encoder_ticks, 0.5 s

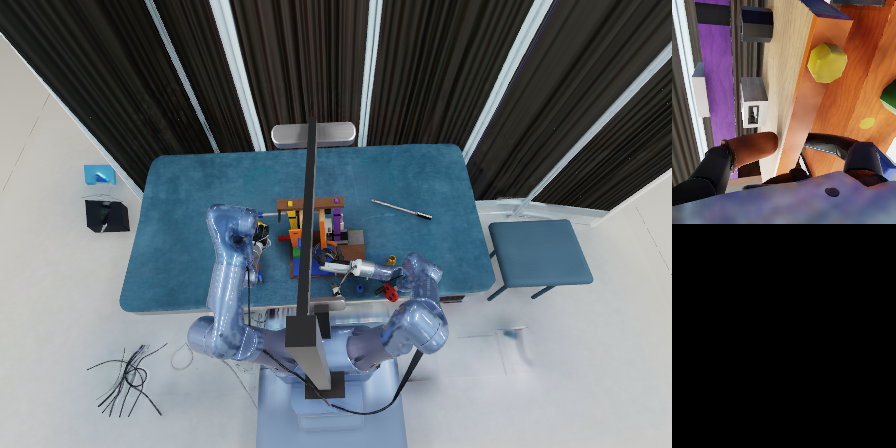R joints 54 -112 -14 -38 -111 90 -95, 377 -5 152, 95 27 14, -26 96 -11, 17, tips 4 104 102, -8 122 134, -13 79 74, -29 85 66, -47 88 59. L joints -107 -80 36 -124 -5 66 186, 454 239 233, 89 16 43, 41 14 -90, 22, tips -3 103 110, 14 126 134, 23 76 91, 36 82 75, 55 87 71. Camera -157 -29 1265, 47 -2 -88, -5 -100 -1
2658,772,1886,1616,790,3072,967,17,4,104,102,-8,122,134,-13,79,74,-29,85,66,-47,88,59,828,1134,2463,632,1985,2804,4162,22,-3,103,110,14,126,134,23,76,91,36,82,75,55,87,71

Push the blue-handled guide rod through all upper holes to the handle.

2658,772,1886,1616,790,3073,967,0,4,104,102,-8,122,134,-13,79,74,-29,85,66,-47,88,59,827,1122,2458,650,1971,2793,4162,28,-3,104,109,14,126,134,23,76,91,36,82,76,55,87,71
